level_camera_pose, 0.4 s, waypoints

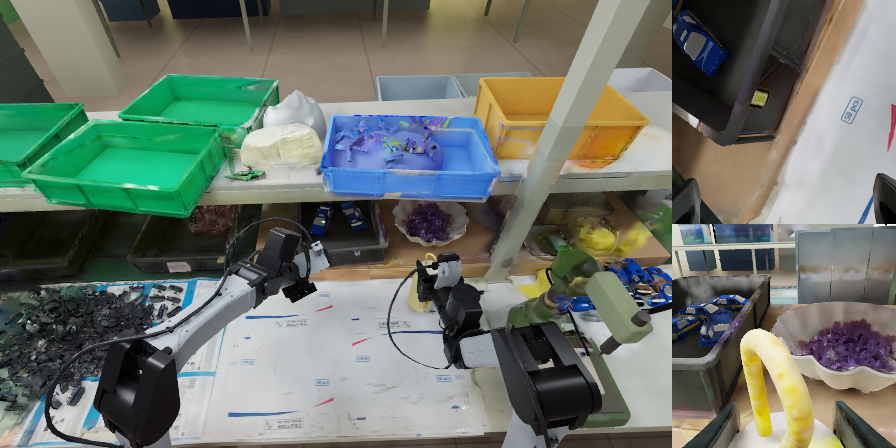R 215 718 559, -18 5 98, 98 2 18, 45. L -107 708 543, 22 72 66, 45 53 -72, 85. Camera 890, -2 71 70, 100 3 0
R554679390482505598598502518045 L473677386522572566545553428085

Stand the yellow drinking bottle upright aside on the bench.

R554679390482505598598503518007 L473678386522572566545553428085
